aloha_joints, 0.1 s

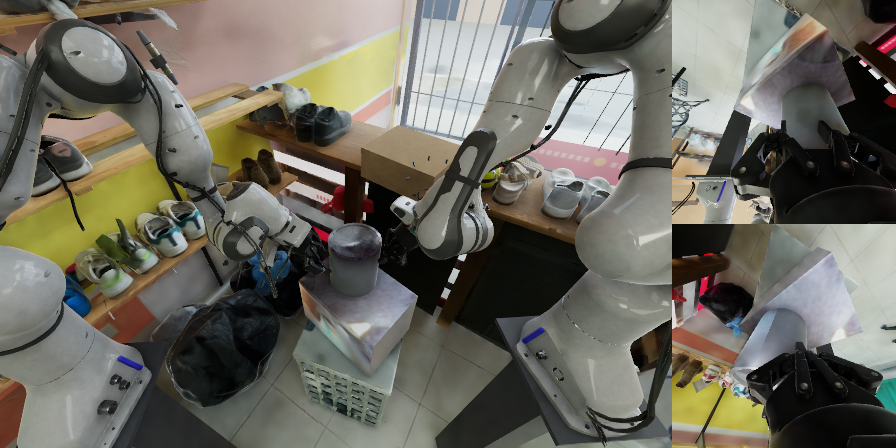R joints -3 40 36 -157 2 207 -73, 306 -158 -46, 10 44 -89, -99 -4 -13, 0. L joints -12 48 -31 -138 18 201 40, 310 13 -49, 1 -55 -83, 100 1 1, 61. Camera -235 0 624, 73 -3 -69, -6 -100 -2
[-0.203, 0.830, -0.534, -2.409, 0.314, 3.507, 0.706, 0.68, -0.046, 0.690, 0.628, -2.737, 0.028, 3.617, -1.278, 0.00]

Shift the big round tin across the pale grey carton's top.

[-0.197, 0.827, -0.534, -2.409, 0.318, 3.506, 0.706, 0.69, -0.033, 0.688, 0.630, -2.714, 0.042, 3.614, -1.268, 0.00]
